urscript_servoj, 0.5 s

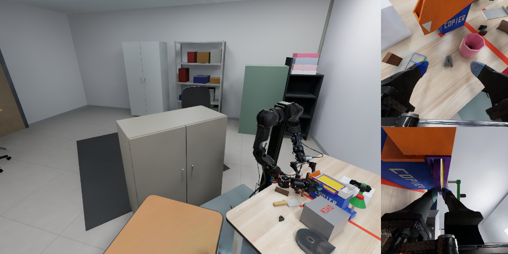R joints 5 11 -17 53 -77 -36 34, 334 -33 130, 74 67 0, 0 0 100, 8. L joints 20 -48 38 81 -26 -4 -18, 184 152 42, 65 -50 -58, -61 -80 0, 94. Camera 590 -1112 843, -76 52 -39, 56 83 0
servoj([0.0928, 0.1932, -0.2948, 0.9184, -1.3354, -0.6305, 0.5855]) # right
rq_move(234) # right
servoj([0.3533, -0.8333, 0.6579, 1.4220, -0.4482, -0.0700, -0.3199]) # left
rq_move(3) # left

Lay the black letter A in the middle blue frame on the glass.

servoj([0.1168, 0.2214, -0.3868, 0.9074, -1.2928, -0.6381, 0.5347]) # right
rq_move(255) # right
rq_move(1) # left
